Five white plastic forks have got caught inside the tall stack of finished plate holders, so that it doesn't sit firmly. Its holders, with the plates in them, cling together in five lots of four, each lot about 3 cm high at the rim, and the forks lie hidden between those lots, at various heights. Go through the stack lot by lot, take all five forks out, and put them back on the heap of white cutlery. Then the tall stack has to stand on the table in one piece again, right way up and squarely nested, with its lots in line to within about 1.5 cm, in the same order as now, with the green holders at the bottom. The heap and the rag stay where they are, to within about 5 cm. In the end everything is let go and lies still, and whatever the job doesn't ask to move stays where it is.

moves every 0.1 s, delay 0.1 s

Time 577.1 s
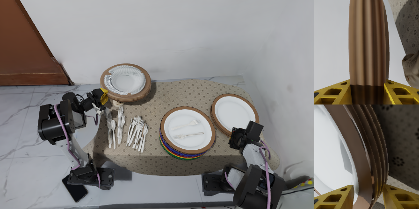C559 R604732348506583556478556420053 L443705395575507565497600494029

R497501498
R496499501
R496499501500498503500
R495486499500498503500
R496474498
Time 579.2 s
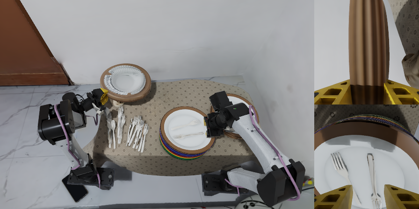C559 R559703343482598512510514402034 L443705395575507565497600494029

R470497489488495503500
R475497490490495503500
R480496491491496502500
R484497492492497502500
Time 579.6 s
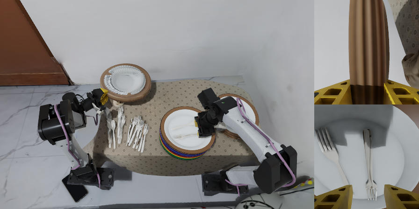C559 R550703342479598502517506402034 L443705395575507565497600494029

R487497492493498501500
R488497492494498501500
R489497492494498501500
R490497493494498501500
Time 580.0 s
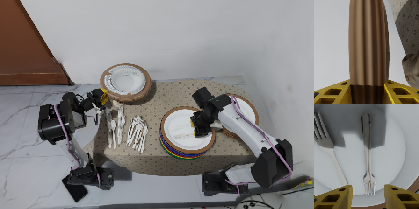C559 R547704342478598498519502402034 L443705395575507565497600494029

R490498493494498501500
R491497494494498501500
R494497494495498500500
R497497495496499500500
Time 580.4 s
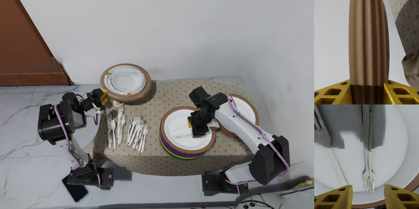C559 R544704342477597494521499402034 L443705395575507565497600494029

R499497494497499500500
R499497494
R499497494
R499497495
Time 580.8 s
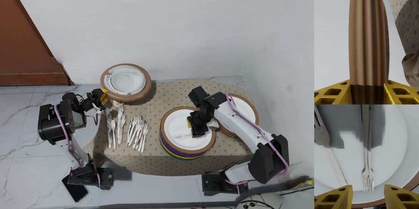C559 R544703341477597493522498402034 L443705395575507565497600494029

R500498497
hold
hold
hold
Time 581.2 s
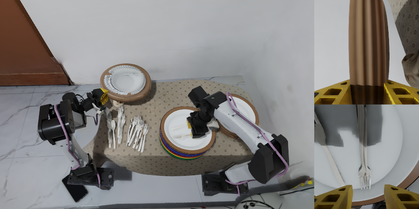C559 R544703340477597491522496402034 L443705395575507565497600494029

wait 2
R498512503
R497522504
R497523504
R497525503
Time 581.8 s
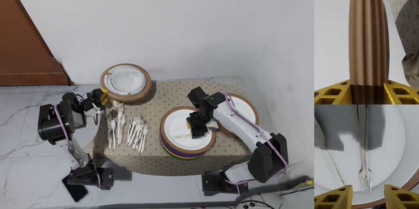C559 R543707340478597490522495403034 L443705395575507565497600494029

R497521504
R497521503
R497520502
R497517502
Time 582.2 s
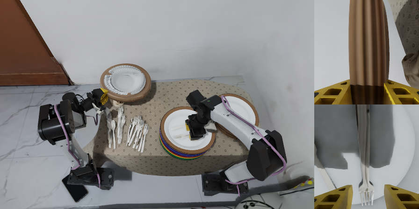C559 R543713341478597491522496403034 L443705395575507565497600494029

R498514502
R499513501
R499513501
R499514500
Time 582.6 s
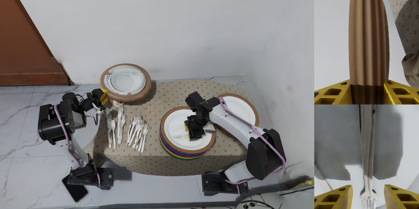C559 R543715341477597491522497403034 L443705395575507565497600494029

R499513499
R499511499
R500508499
R500506500
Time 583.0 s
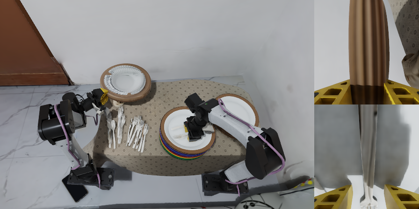C559 R542717341477597492523497403034 L443705395575507565497600494029

R501506499
R501506498
R501506498
R501505499
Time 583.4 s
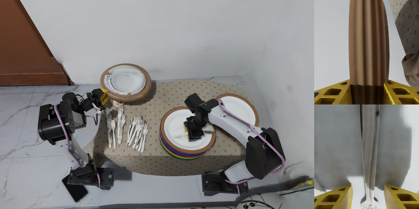C559 R542717341477597492522497403034 L443705395575507565497600494029

R501505498
R502504498
R502504498
R502504498
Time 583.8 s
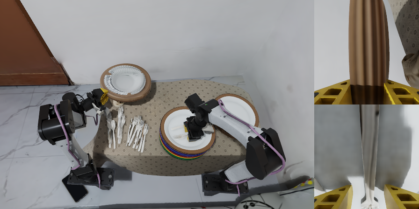C559 R542717341477597492522497403034 L443705395575507565497600494029

R502504498
R502504498
R502504498
R502504498
R502504498
R502503498499501499494
R502501498499501499494
R502501498499500499489
R502501498499500499489
R502501498499500499489
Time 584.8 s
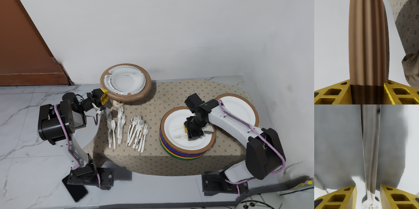C559 R542717342476597493522498402020 L443705395575507565497600494029

R502501498499500499489
R502501498499500499491
R502501498499500499493
R502501498499500499495
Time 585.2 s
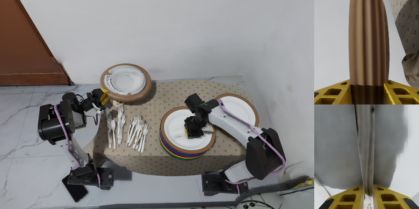C559 R542717342476597493522498402008 L443705395575507565497600494029

R503501497499500499495
R502501497499500499495
R502501497499500499504
R503501498
R502501498
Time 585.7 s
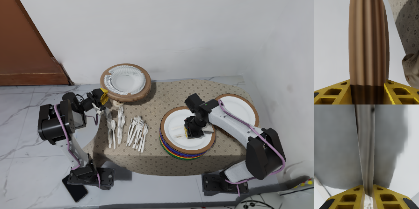C559 R542717342476597493522498402008 L443705395575507565497600494029

R502501498
R502501498
R502501498
R504490496
R506478494
R504457491499499499500
R498436494502498500500
R479441503506494503500
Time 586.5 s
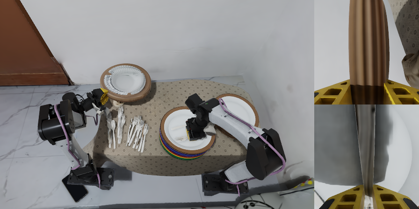C559 R542708339479597488523493403008 L443705395575507565497600494029

R466459505506491504500
R459480505504490502500
R468490508503494501500
R465490512505494503500
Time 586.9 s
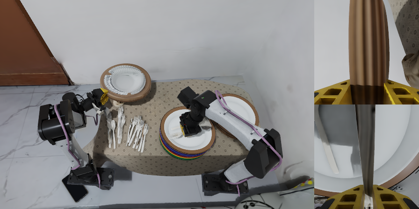C559 R533703338480597486533494406008 L443705395575507565497600494029

R461487515507493504500
R451486518508491505500
R459488515506493505500
R461489515506494505500
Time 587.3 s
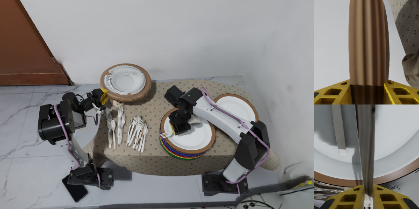C559 R522702340482597487542495409008 L443705395575507565497600494029

R458488515506493505500
R450487516507491505500
R459489513506492505500
R461490512506492504500
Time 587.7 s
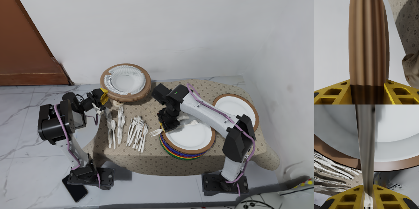C559 R510702343481597487548498412008 L443705395575507565497600494029

R460489513506491504500
R451489515506489505500
R461491511505490505500
R464496510505489504500
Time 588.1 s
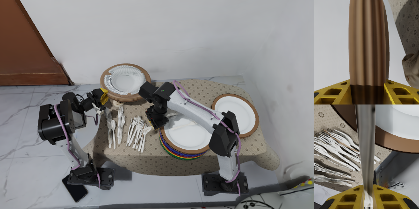C559 R497702347482598488556500417008 L443705395575507565497600494029

R463497510505488504500
R453499512506486505500
R462500509505488504500
R471510507505487503500
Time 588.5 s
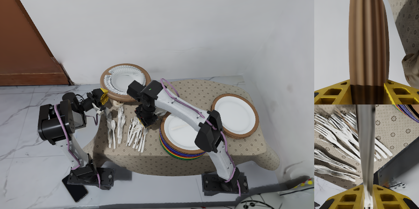C559 R486704349481598488564503423008 L443705395575507565497600494029

R477518506505486503500
R473525509506484504500
R473532510507484506500
R474536510507485508500
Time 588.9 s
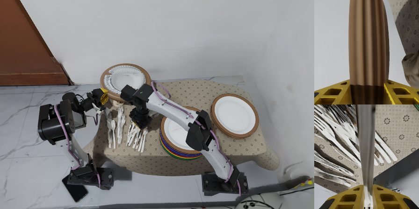C559 R483714349487598486573500431008 L443705395575507565497600494029

R479534510508486509500
R479520512508489509500
R476514513508490510500
R475511513508491510500
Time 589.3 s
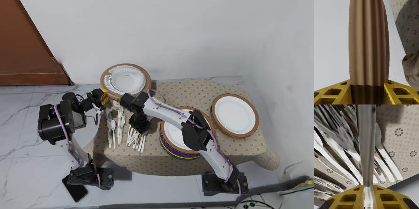C559 R482724349487598486579501439008 L443705395575507565497600494029

R479516511506491508500
R482519509505492506500
R483514509505493506500
R484510508505495507500
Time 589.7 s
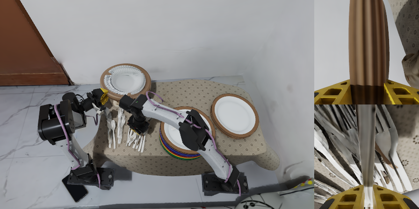C559 R480730350487598486582503443008 L443705395575507565497600494029

R484506508505496507500
R485505508505497507500
R484503509505497507500
R485504508505498506500
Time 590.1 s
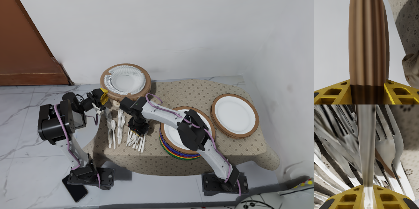C559 R480734350486598487583504444008 L443705395575507565497600494029

R485503508504498506500
R486502508504498506500
R486501507504498506500
R487500507503498505500
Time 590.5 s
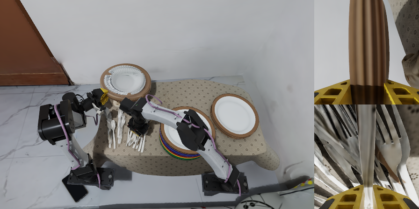C559 R480735350485598488583506444008 L443705395575507565497600494029

R488499506503498505500
R487499506503498505500
R488499506503498505500
R489499505502498504500
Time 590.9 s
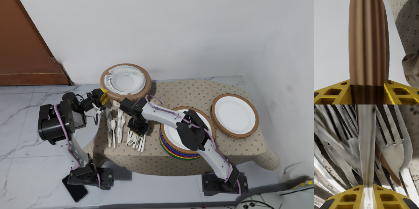C559 R479735351484598489583507445008 L443705395575507565497600494029

R491499504502498503500
R493498503501499503500
R495497502
R496498501
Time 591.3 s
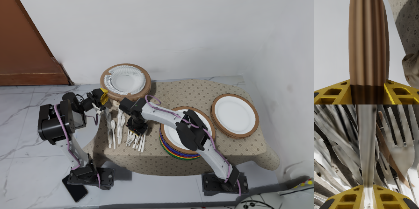C559 R477735352483598490584509446008 L443705395575507565497600494029

R497498500
R498498501
R499498500
hold
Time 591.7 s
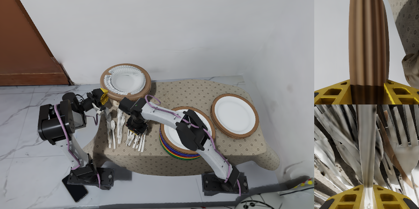C559 R477735352482598491584511446008 L443705395575507565497600494029

hold
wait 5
R501499500500500499521
R501499500500500499521
R500499500500500500513
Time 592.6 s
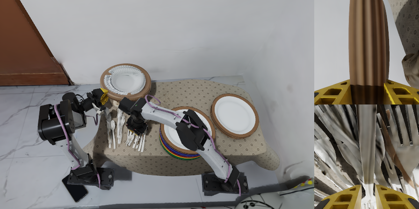C559 R476735352481598491584511446027 L443705395575507565497600494029

hold
hold
hold
R502490499
R503480499
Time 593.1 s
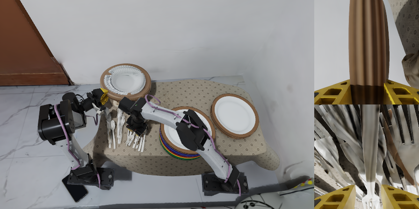C559 R477735352481598491584511446028 L443705395575507565497600494029

R505460500
R507442500
R523435501501505499506
R539434502501510497506
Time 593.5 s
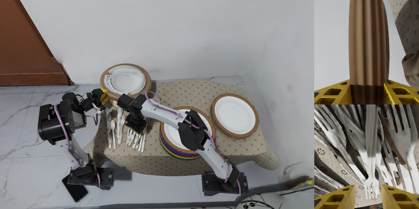C559 R478722351482598490584510446031 L443705395575507565497600494029

R554436502501515495500
R562440506501519494500
R561454508501519493500
R557466506501518492500
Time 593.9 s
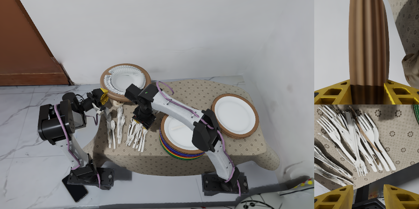C559 R491706352484598492576508435033 L443705395575507565497600494029

R551474504501516492500
R551480503501516492500
R552482505502517493500
R554483505503517494500
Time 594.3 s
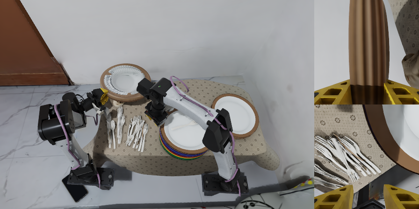C559 R507701353491599493565500424033 L443705395575507565497600494029

R554487506503517494500
R553491506504517494500
R551495506503517494500
R548500506504517494500
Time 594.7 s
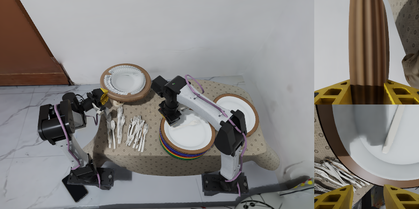C559 R521700353495600493553497416033 L443705395575507565497600494029

R542501507504515495500
R535501507505513496500
R529500508505511498500
R524499507505509498500
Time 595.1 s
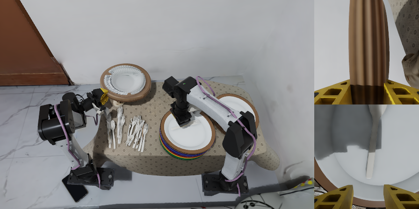C559 R532703353500600493542494410033 L443705395575507565497600494029

R517497506505506499500
R515496505505506499500
R515496504505505499500
R516497504505506499500
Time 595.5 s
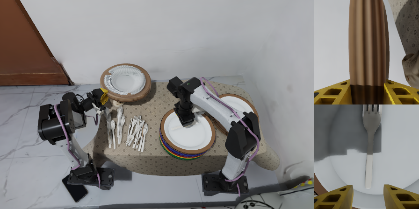C559 R535704354501600493539494408033 L443705395575507565497600494029

R516496504505506499500
R516496504504506499500
R516497504504505498500
R514496503504505498500
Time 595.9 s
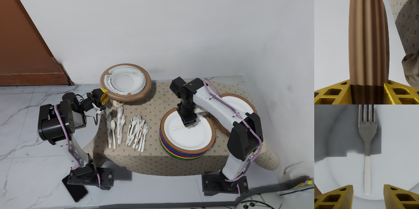C559 R539705354501600494535494407033 L443705395575507565497600494029

R511496502504504499500
R509494502504503499500
R508494503504503500500
R508494503504503500500
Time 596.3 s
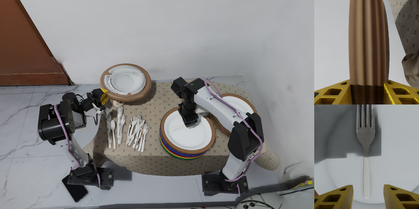C559 R539705355502600494534494406033 L443705395575507565497600494029

R508494503504503500500
R506495502504502499500
R504497501
hold
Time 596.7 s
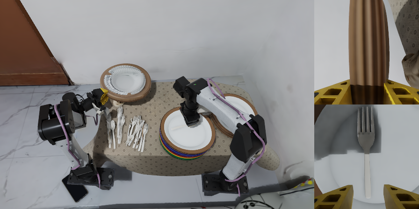C559 R541703355502600498532497405033 L443705395575507565497600494029

hold
hold
hold
hold
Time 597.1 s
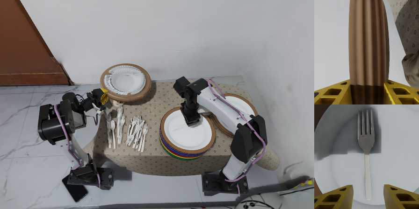C559 R541704355503600498532497405033 L443705395575507565497600494029

R500513500
R500523500
R500522501
R498519504
R496516506
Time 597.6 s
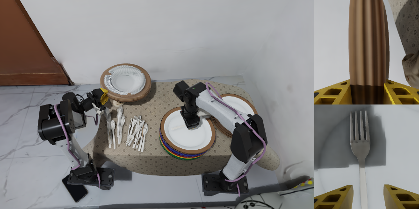C559 R542710354503600497532496405033 L443705395575507565497600494029

R497517504
R497515503
R497513504
R497511503
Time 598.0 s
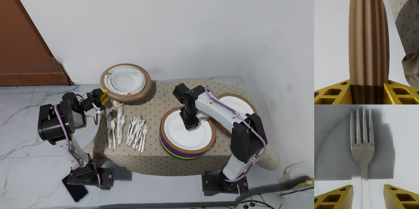C559 R542714355503600498532497405033 L443705395575507565497600494029

R498511502
R498512501
R498513501
R498512501
